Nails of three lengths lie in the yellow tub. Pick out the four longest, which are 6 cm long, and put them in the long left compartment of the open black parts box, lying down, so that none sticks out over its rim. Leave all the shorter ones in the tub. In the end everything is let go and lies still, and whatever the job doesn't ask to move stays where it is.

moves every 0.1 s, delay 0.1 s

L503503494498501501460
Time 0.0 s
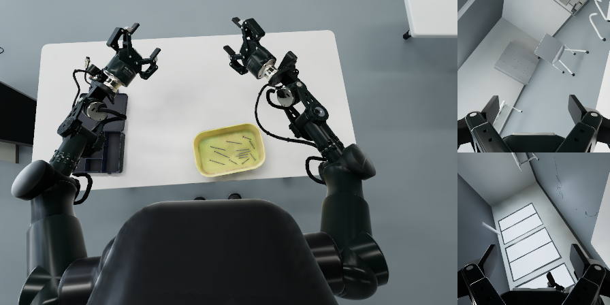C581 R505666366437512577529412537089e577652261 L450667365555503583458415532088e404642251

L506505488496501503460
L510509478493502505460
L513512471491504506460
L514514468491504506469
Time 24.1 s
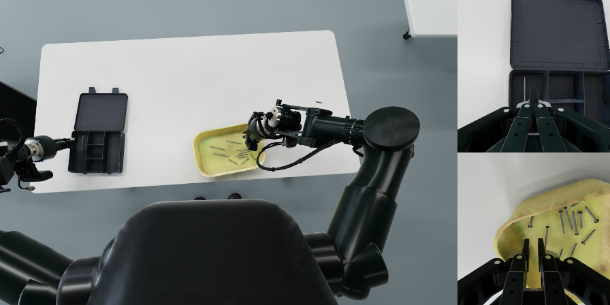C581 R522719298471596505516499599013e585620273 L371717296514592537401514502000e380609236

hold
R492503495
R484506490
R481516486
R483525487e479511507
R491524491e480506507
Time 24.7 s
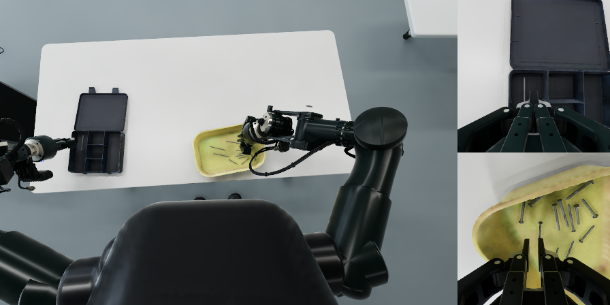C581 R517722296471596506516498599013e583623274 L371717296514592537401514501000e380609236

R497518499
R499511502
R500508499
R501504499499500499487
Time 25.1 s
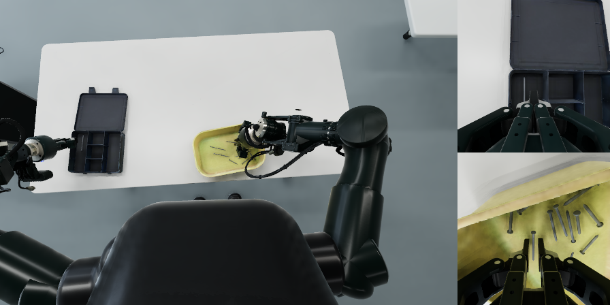C581 R514730294471596505516499599013e577625276 L371717296514592537401514501000e380609236

R501502499499500499487e496498502
hold
hold
hold
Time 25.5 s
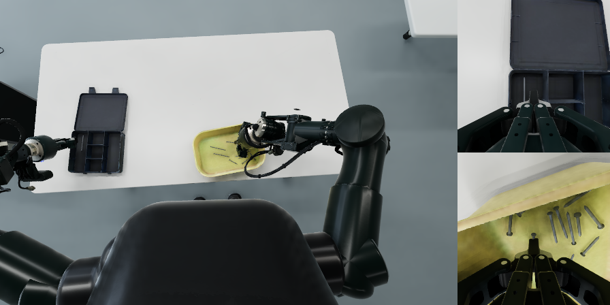C581 R514730294471596505516500599002e576625276 L371717296514592537401514501000e380608236

hold
R499489500501499501499 L507485500501506501522
R498478500502498503499 L513470499503512502522
R493475503502497504499 L521471500504515502516
R488478504503497504499 L528480501504516502500
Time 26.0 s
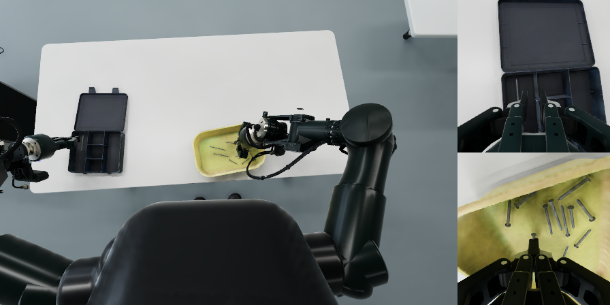C581 R514727293470595505514500599002e578622276 L374711296516592537401513511020e379604233

R483481503503497505499 L533486501503516502500
R482483503502497505500e493486504 L533488499503516503500
R480485503502497504499e489487505 L534490499503516503500
R479486504504496504499 L534491500503516502500
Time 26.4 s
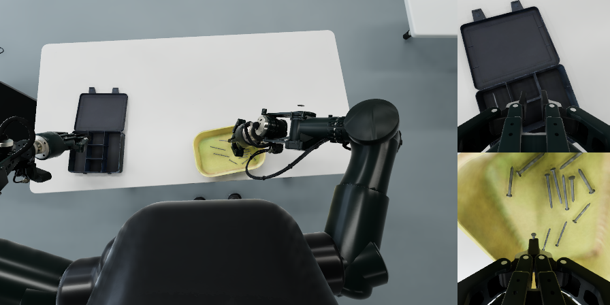C581 R507719294463593506510498599002e577618277 L389704295522591536408508537022e379598230

R478487502503496505499 L534492500504516502500
R478488502502496504499 L535493499504516502500
R477488502502496504499 L535494499503516502500
R476488502503496505499 L535494500503517502500
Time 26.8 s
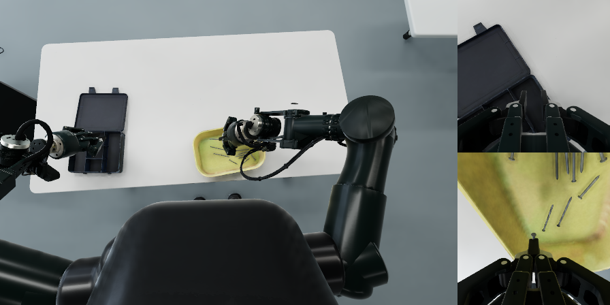C581 R499714294458590507505495600002e574616278 L403701295528590535419503558022e379596231

R476489502503496505499 L537494500503517502500
R477490502503497504499 L537494499503516502500
R477490502502497504499 L537494499503517503500
R476490502502496505499 L537495500503517503500
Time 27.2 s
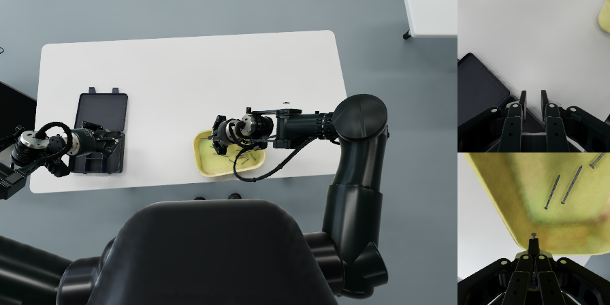C581 R490710294452588507500492600002e571616279 L417699294533589531435497576022e381595234

R476490502503496505499 L537495500504517502500e504504511
R476491501502497504499 L537496499504517502500e505504512
R476491502502497504499 L537498498502516502500
R476491502503496505499 L537497499503517502500
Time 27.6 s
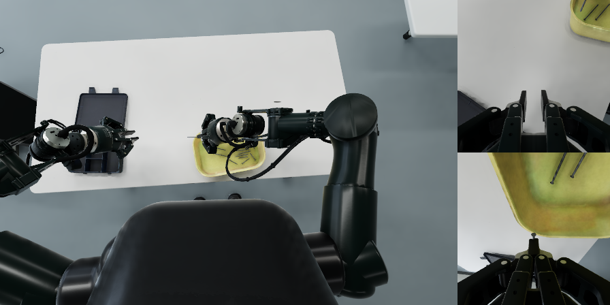C581 R480707295447584508496489599002e566617280 L432697294536589527455491589022e383596239

R478492501503496504499 L535496499503516502500
R481493501501497503499 L529497498502513502500
R484494501501498503499 L524497499502511501500
R491496501 L514498499501506500500
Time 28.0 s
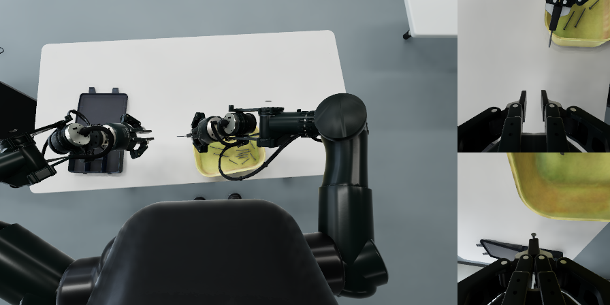C581 R472705295442581507493486599002e562618280 L445696294539589522475487596022e387596245

R492497501501499502499 L511499499501505500500
R491496502 L512499499501506501500
R492497501501499502499 L512499499501506501500
R493497500 L510499500501505501500
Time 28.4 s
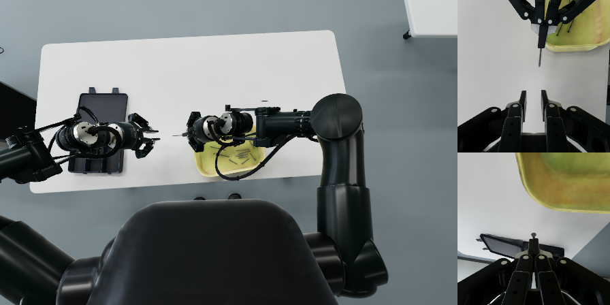C581 R469704296440580507492485598002e561618281 L449696294540590521482485597022e390596248

R495498500501499501499 L509499499501504500500
R494497500 L508499500501503500500
R494497501501499501499 L508499500501503501500
R494497501 L508499500501504501500
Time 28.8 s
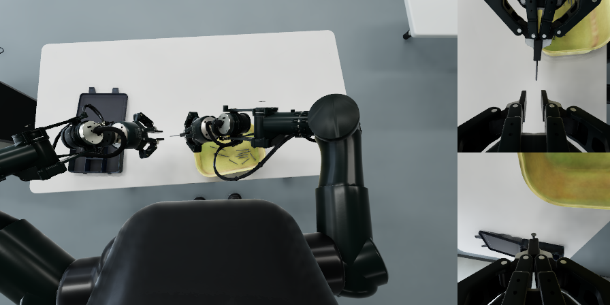C581 R467703296440579507491484598002e560619281 L453696294540590519487485598022e391596250

R496498501e501505499 L505499500501503500500
R498498500e502505499 L502500500
hold
hold
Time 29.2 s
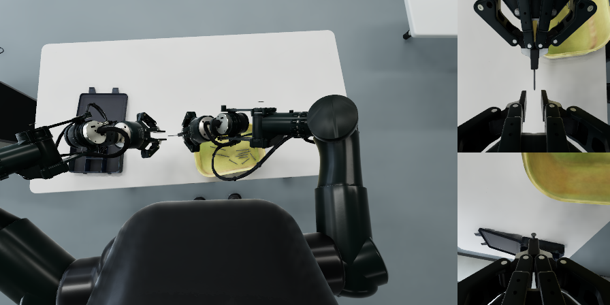C581 R466703296439579507490483598002e559620280 L454695293540590519490484598022e392596251

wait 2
L507506501
L513512502
L514514502
L511515502
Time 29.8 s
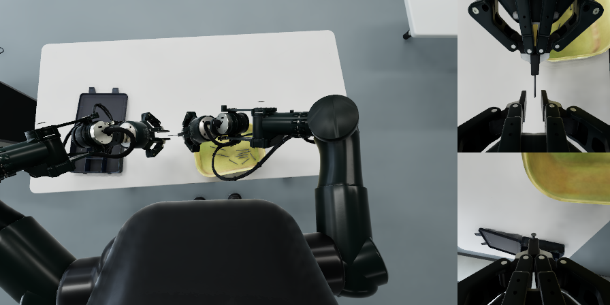C581 R466703296439579508490483598002e559620280 L457698294540589519490483598022e394598253

L506509501499500500478
L502503499499500500478
L501500500500500500490
hold
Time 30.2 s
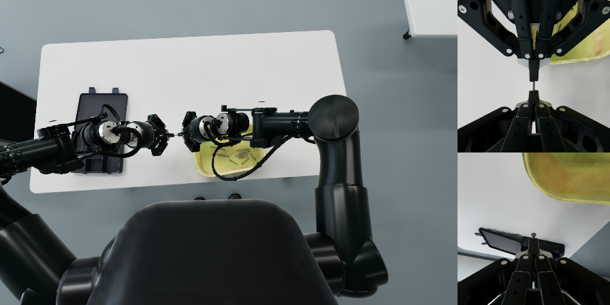C581 R466702296439579508490483598002e559620280 L459701295540590519490484598003e396600256

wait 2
R500500500500499500514
R500500500500499500512
R499500501500500500508
hold
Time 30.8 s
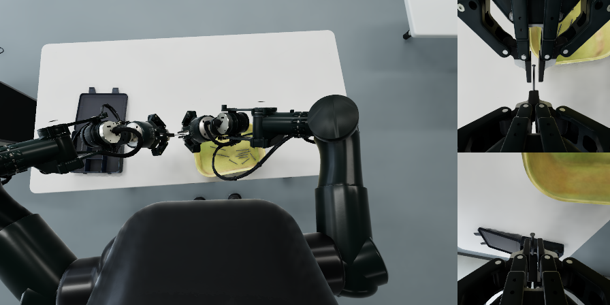C581 R466702296439579507490483598012e560620280 L460701295540590519490484598003e396600256

hold
hold
R505497500 L490497498499497499499
R509495500499501499500 L481494497499494499499
R515494500498503497500 L470493497499489498499
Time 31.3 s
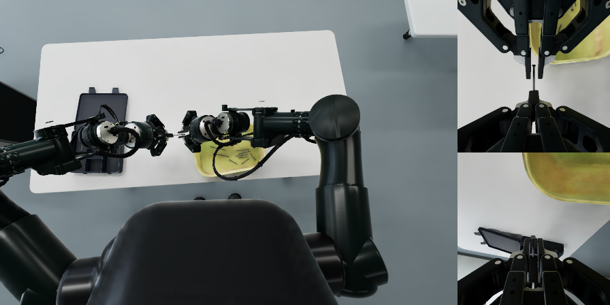C581 R467702296439579507490484598012e560619280 L458700294541589519488484598003e394599254

R518494499498504496500 L465492497499485497499
R519495499499504496500 L461495497499483497499
R519497499499504496500 L462497497499484497499
R519499498498504495500 L462498497499484496499
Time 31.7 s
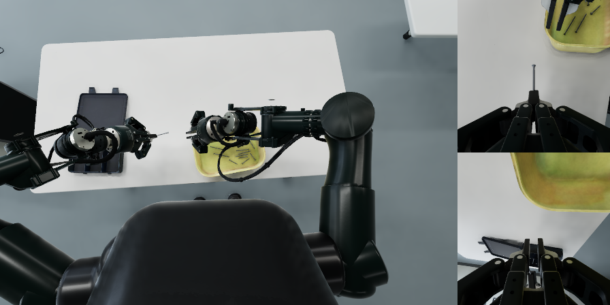C581 R474701295444582507494487599012e564616280 L446698294540588525470486594003e387597245

R519501497498504495500 L462499497499483496499
R518502497499504496500 L461502497498483497499
R519503496498505496500 L461502498498483497499
R519505496498505495500e503488500 L460503499499483497499
